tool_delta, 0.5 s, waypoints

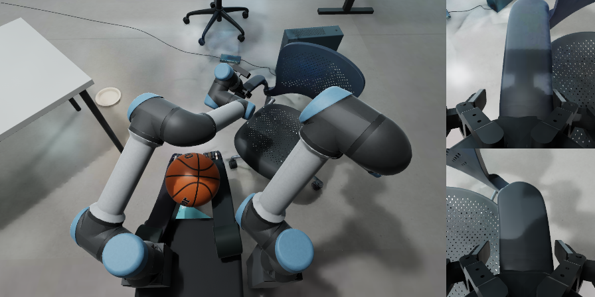R 564 983 655, 23 93 29, 79 0 -62, 85. L 102 996 946, 35 85 40, 75 0 -66, 85. Camera 1622, 0 86 51, 100 0 0

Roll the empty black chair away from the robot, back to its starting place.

R499501501500500500500 L501504501500500500500
